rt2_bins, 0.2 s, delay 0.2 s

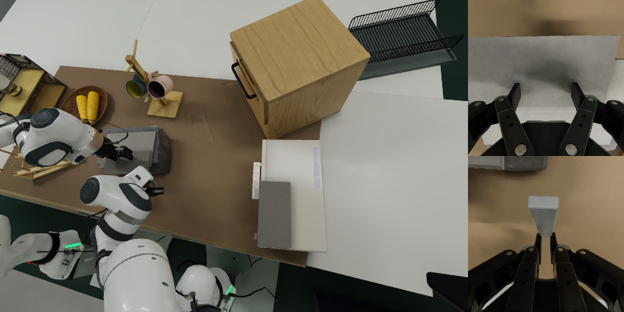R 325 -122 86, 17 0 -99, 23 -97 4, 14. L 430 47 139, 1 -1 -100, -18 98 -1, 70. Camera 255 -583 921, 30 20 -93, 20 -97 -15

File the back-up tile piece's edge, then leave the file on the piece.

0 128 128 143 112 131 148 255 127 146 140 128 128 137 51
